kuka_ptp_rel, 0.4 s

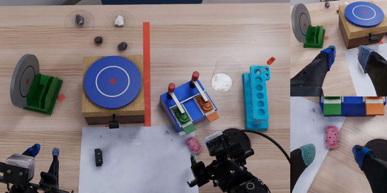R joints -20 40 -29 96 24 -5 -14, 219 -137 49, 63 31 -71, 44 -90 1, 56. L joints 57 -14 -22 120 -18 -23 -4, 194 208 194, 91 -22 -35, -23 -97 0, 32. Camera 29 10 901, 36 0 -93, -1 -100 0

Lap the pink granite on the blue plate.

R: PTP_REL {A1 -0.13, A2 -1.48, A3 0.89, A4 -0.44, A5 -1.34, A6 0.97, A7 -0.78}
R: GRIP(55.4)
L: GRIP(31.6)
